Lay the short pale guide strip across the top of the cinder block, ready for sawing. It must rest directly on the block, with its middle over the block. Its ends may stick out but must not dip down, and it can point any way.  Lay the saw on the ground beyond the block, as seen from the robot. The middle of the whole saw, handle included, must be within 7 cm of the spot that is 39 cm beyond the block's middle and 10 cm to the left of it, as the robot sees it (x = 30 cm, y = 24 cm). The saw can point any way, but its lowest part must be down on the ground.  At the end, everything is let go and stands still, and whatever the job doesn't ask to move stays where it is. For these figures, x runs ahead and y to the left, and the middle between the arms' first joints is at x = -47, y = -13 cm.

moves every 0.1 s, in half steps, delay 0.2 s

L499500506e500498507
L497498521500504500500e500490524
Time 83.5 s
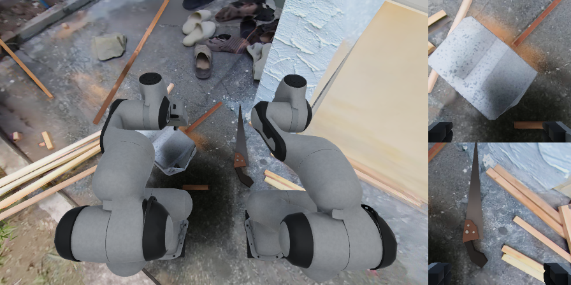C562 R569716378500600500600500498079e566631262 L457719379500600497600500499079e456630267

L493500546501506497500e502480552
L487504577501512497500e502470591
L479514611497516495500e501460637
L468532641494520495500e500456681
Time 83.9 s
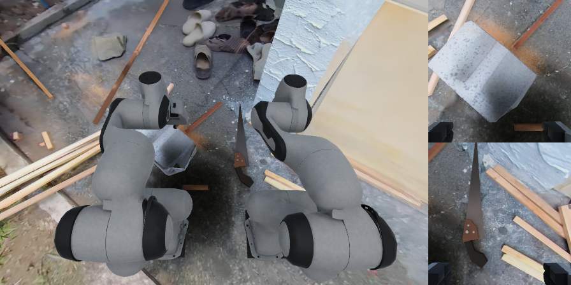C562 R569716378500600500600500498079e566631262 L457717382500600500600500498078e456630269

L457552667491522494500e497460720
L449576687491524494500e493476749
L441600698491524494500e489498764
L434622702492524496500e482524769
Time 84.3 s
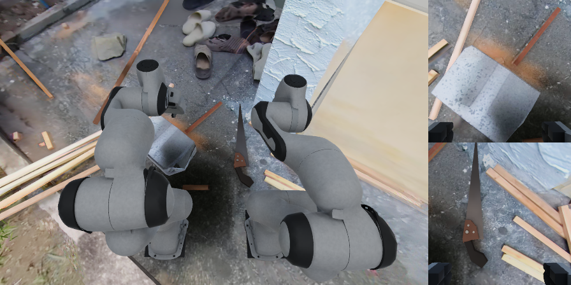C562 R569716378500600500600500498079e566631262 L453718398501600502599500488078e456626285

L428642697492526496500e479550764
L423658686495526496500e473574751
L422670669496526498500e472596732
L421674651497524499500e469610707
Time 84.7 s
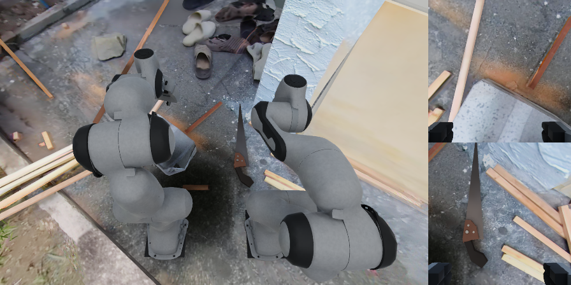C562 R569716378500600500600500498079e566631262 L444732424501600501597499476078e454627318

L426672630497524499500e470618680
L433662608497522499500e471618653
L443642587497518499500e475610623
L454616568499514498500e479592594
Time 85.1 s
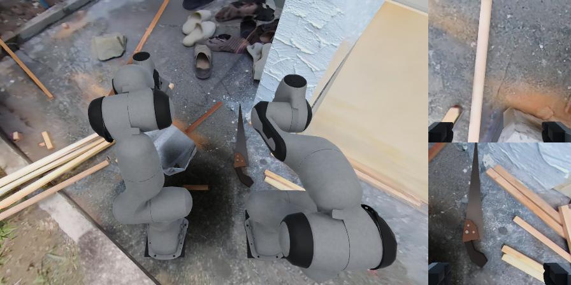C562 R569716378500600500600500498079e566631262 L433755444500600500593500464078e450639345

L468582549499510498500e485568563
L481548532501508497500e492542537
L489524520
L495510513
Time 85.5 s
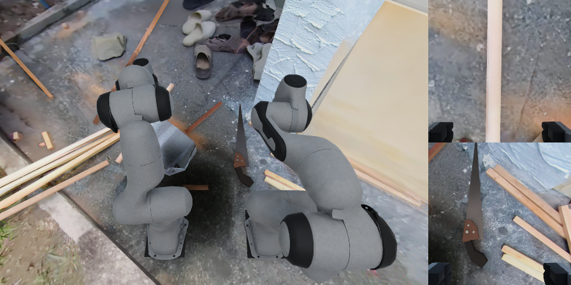C562 R569716378500600500600500498079e566631262 L427771452499600499591500458078e448651359

L494506509
L495508506
L495510503
L495512503
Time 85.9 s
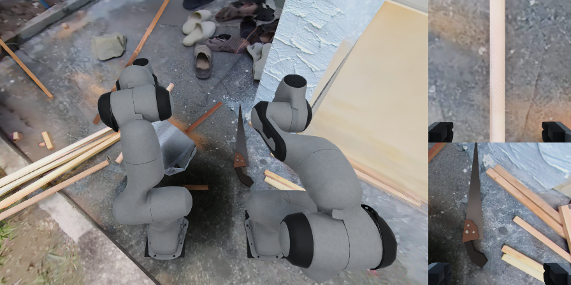C562 R569716378500600500600500498079e566631262 L426772454499600500590500457078e447653360

L497512502
L498510504
L499506503
hold
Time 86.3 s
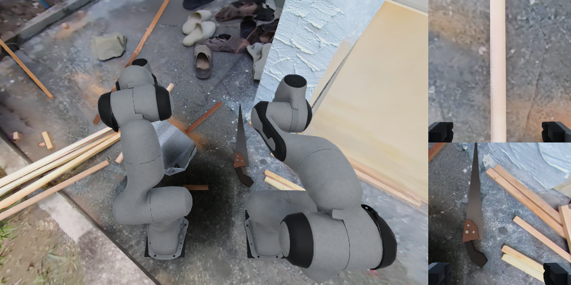C562 R569716378500600500600500498079e566631262 L426773454501600500590499457078e447653360

hold
hold
hold
hold
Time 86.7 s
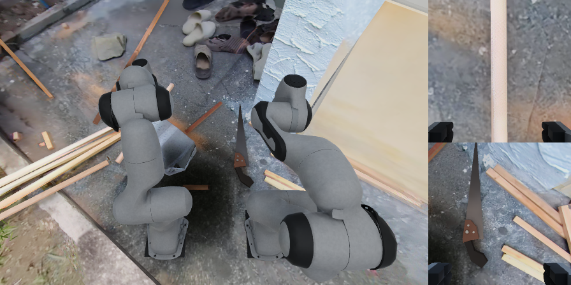C562 R569716378500600500600500498079e566631262 L426774454501600500590499457078e447654361

hold
L501518497500498500480
L501536497500498500480
L502554499500498500480
L502568499
L502570503501500502492
L502566506503500501506
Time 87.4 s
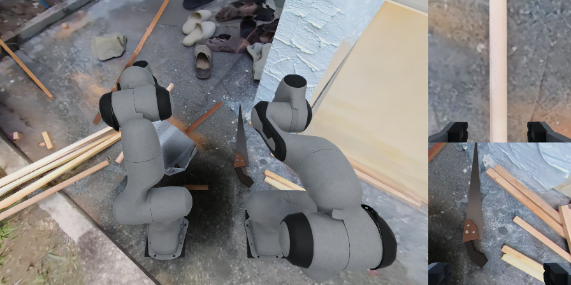C562 R569716378500600500600500498079e566631262 L426777453501600499590499457045e447656362

L503550508
L504536509
L504520509
L504510509
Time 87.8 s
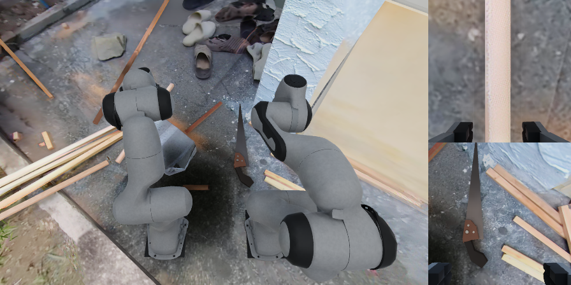C562 R569716378500600500600500498079e566631262 L425787453500600499590499457043e447661366

L506504508503500501496
L506502508
L505502507
L506504505
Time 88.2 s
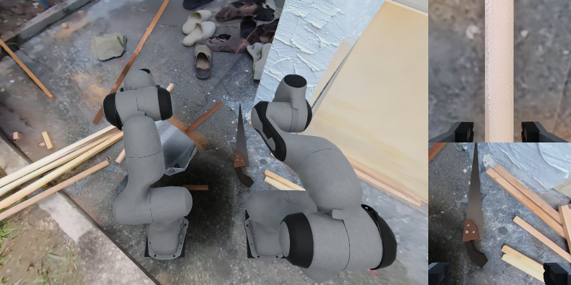C562 R569716378500600500600500498079e566631262 L425788453500600499590499457039e446662367

L506504505
L505504504
L504502502
hold
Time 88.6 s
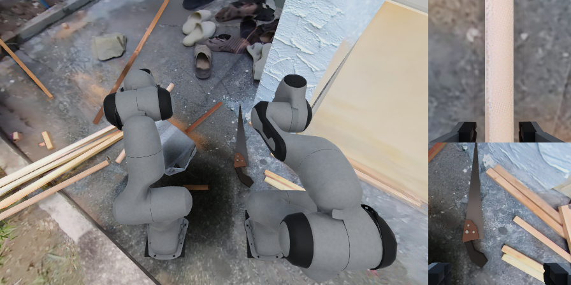C562 R569716378500600500600500498079e566631262 L426788454500600500590500457037e447662367

hold
hold
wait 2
L500500500500500500463
L500500500500500500463
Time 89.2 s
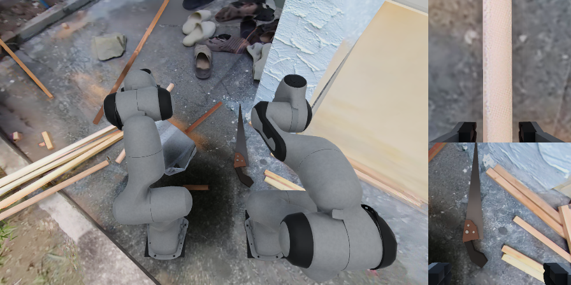C562 R569716378500600500600500498079e566631262 L426789454500600500590500457037e447663367

L500500500500500500478
L499500498500500500479
L499500498500500500479
L499500498500500500479
L502498499500502500490
L503496498500506500490
L503494498500508500490
L505492497500510500490
L504490495500514500490
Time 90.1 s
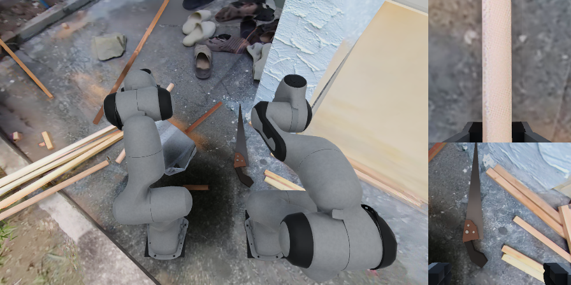C562 R569716378500600500600500498079e566631262 L426789454500600500590500457022e447663367

L503486493500516500490
L500468493500514500490
L497448492498512501490
L495424493498510501490
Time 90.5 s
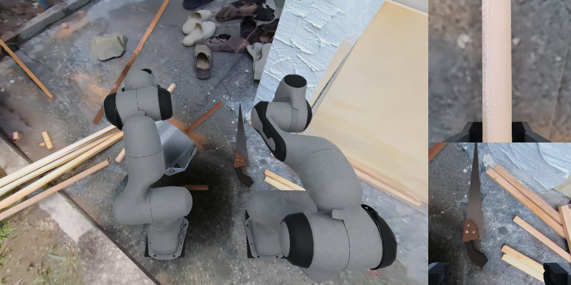C562 R569716378500600500600500498079e566631262 L428789454501600500589499454022e447662367

L496402491498508501490
L497374485496508501490
L497354478496508501490
L496352473496506501490
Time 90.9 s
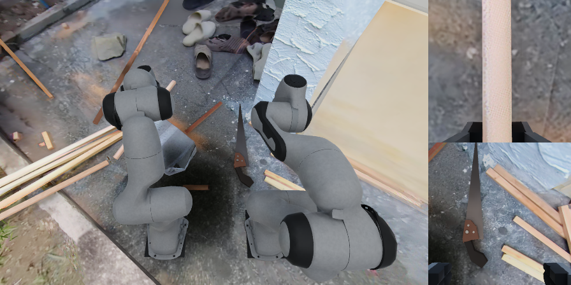C562 R569716378500600500600500498079e566631262 L428782456501600502588500453022e447659365

L497360468496506501490
L497402463494506502490
L497442461494506502490
L497476461492506503490
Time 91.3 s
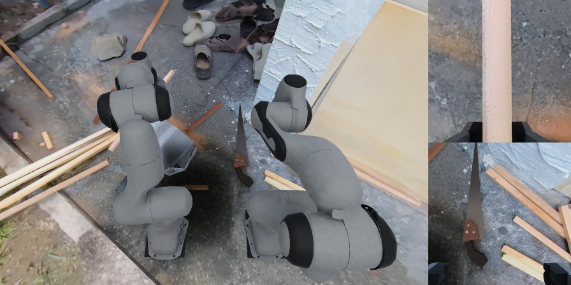C562 R569716378500600500600500498079e566631262 L428763458501600503588500452022e447651359

L496492462492504503490
L497494463492504503490
L496490469495504503490
L496486473
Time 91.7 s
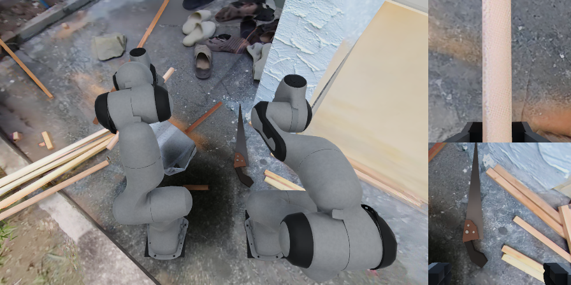C562 R569716378500600500600500498079e566631262 L428760457501600502588500452022e448649356

L498482479
L500484486
L502490492
hold
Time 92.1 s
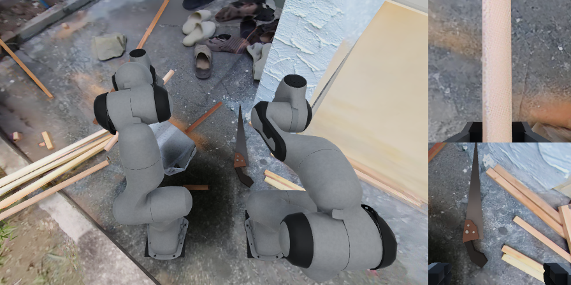C562 R569716378500600500600500498079e566631262 L427759454500600500587500451022e448647355

L502504503
L502508506
L502506506
L500506507
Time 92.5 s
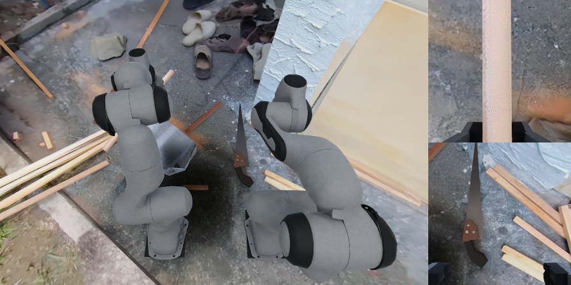C562 R569716378500600500600500498079e566631262 L427758453500600500587500450022e448646353

L500506507
L499506506
L497506507
L497506507
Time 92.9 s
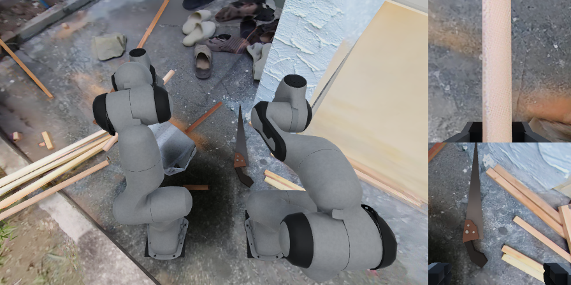C562 R569716378500600500600500498079e566631262 L427758453500600500587500450022e448646353

L497506507
L500506507
L500504507
L498502508
L500500510
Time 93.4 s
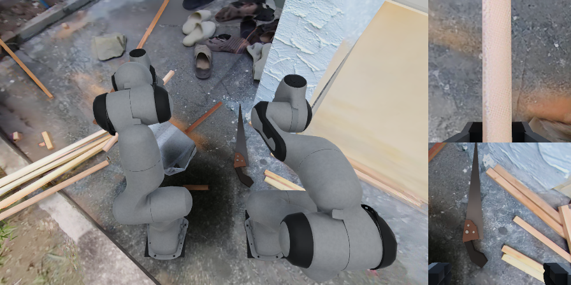C562 R569716378500600500600500498079e566631262 L427758452500600499587500450022e448646353

L498498508
L500500507
hold
hold
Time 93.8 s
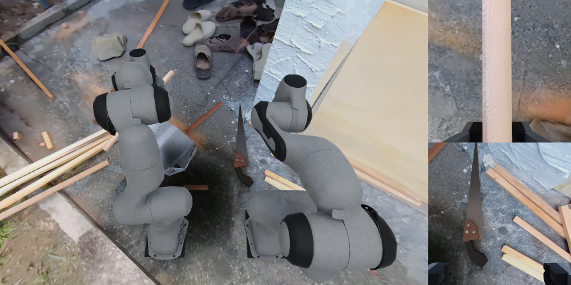C562 R569716378500600500600500498079e566631262 L427758453500600500587500450022e448646354

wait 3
L512498482499502498490
L525498466499504498490
L539496444499508498490
L551496422499510498490
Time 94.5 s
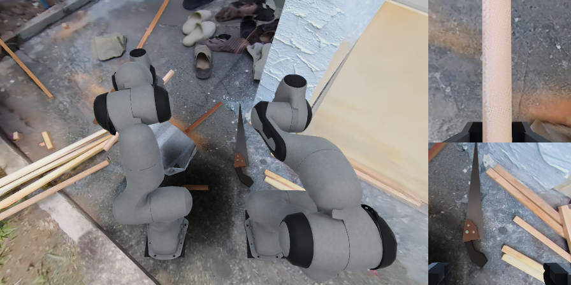C562 R569716378500600500600500498079e566631262 L427759454500600500587500450022e448646354

L558488405500512500490
L560480393502512499490
L560474389502512499490
L558472386502512499490
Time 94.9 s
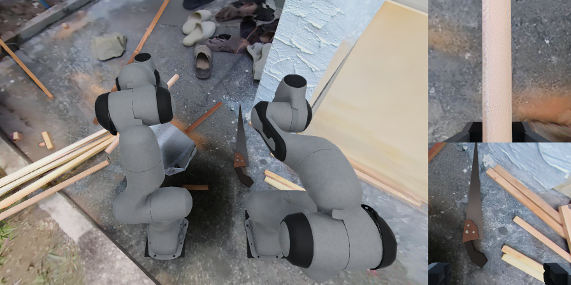C562 R569716378500600500600500498079e566631262 L433761448500600499585500447022e450644352

L556474387500512500490
L556476387501512502490
L555478390501512502490
L555480390501512502490
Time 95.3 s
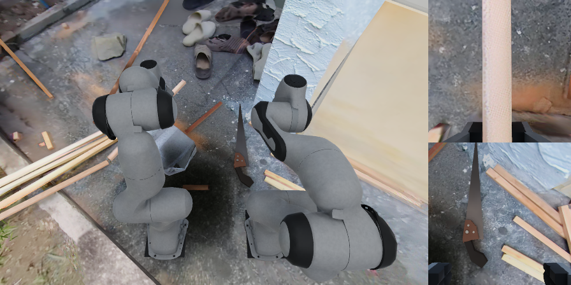C562 R569716378500600500600500498079e566631262 L441760437501600499582499443022e453638344

L555480390501512502490
L555480390501512502490
L552482395501510502490
L546484401501508502490
